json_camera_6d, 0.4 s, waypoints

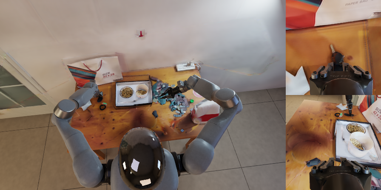R 141 18 1332, -74 36 58, -12 -91 40, 18. L -378 12 1489, -1 19 98, 99 -10 3, 26. Camera 1303, -3 -49 -87
{"right": {"position": [0.141, 0.018, 1.332], "rotation": [-0.666, -0.228, -0.710, -0.121, -0.906, 0.405], "gripper": 0.018}, "left": {"position": [-0.378, 0.012, 1.489], "rotation": [-0.106, -0.977, 0.185, 0.994, -0.102, 0.027], "gripper": 0.026}}

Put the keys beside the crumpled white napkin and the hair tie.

{"right": {"position": [0.114, 0.031, 1.354], "rotation": [-0.666, -0.228, -0.710, -0.117, -0.909, 0.401], "gripper": 0.028}, "left": {"position": [-0.379, 0.012, 1.490], "rotation": [-0.106, -0.977, 0.184, 0.994, -0.103, 0.027], "gripper": 0.051}}
